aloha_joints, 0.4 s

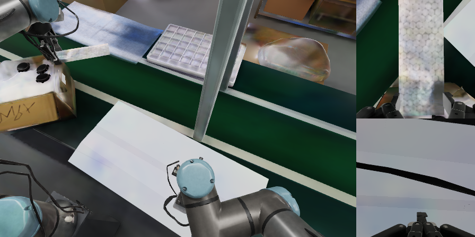R joints 130 -77 124 -147 -95 40, 320 29 68, 20 6 -98, 0 100 6, 0. L joints 106 -82 95 -104 -90 -115, 486 661 238, 0 0 -100, -75 -66 0, 69. Camera 160 9 759, 46 21 -87, 43 -90 1
[1.846, -1.424, 1.666, -1.810, -1.568, -2.012, 0.79, 2.272, -1.350, 2.156, -2.564, -1.659, 0.699, 0.00]

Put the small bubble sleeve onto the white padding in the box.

[2.118, -1.503, 1.723, -1.789, -1.567, -1.751, 0.33, 2.183, -1.629, 2.137, -2.255, -1.686, 0.603, 0.00]
